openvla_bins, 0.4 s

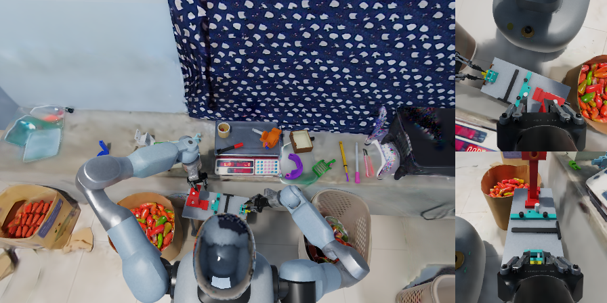R 91 287 1421, -66 30 70, 16 -85 51, 24. L -121 184 1292, 13 64 76, -97 23 -2, 35. Camera 1334, 0 -52 -85

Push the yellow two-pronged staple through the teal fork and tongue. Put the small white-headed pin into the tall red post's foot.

170 135 123 127 134 125 64 136 129 124 118 127 94 84
